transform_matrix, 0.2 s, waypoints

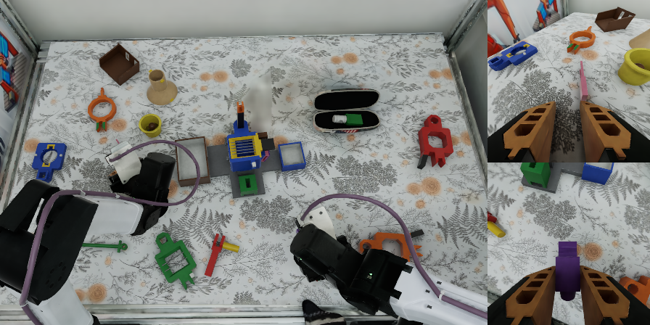R 174 -134 60, 46 18 -87, 38 -93 1, 28. L 370 282 13, 66 55 -52, 60 -80 -8, 30. Camera 5 -2 845, 42 0 -91, -1 -100 -1
right matrix: 0.804 0.375 0.462 0.174 0.331 -0.927 0.177 -0.134 0.494 0.011 -0.869 0.060; gripper: 0.028
left matrix: 0.458 0.598 0.657 0.370 0.254 -0.797 0.548 0.282 0.852 -0.084 -0.517 0.013; gripper: 0.030

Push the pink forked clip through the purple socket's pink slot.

right gripper: 0.016
left matrix: 0.423 0.572 0.703 0.390 0.282 -0.820 0.498 0.273 0.861 -0.012 -0.508 0.018; gripper: 0.029
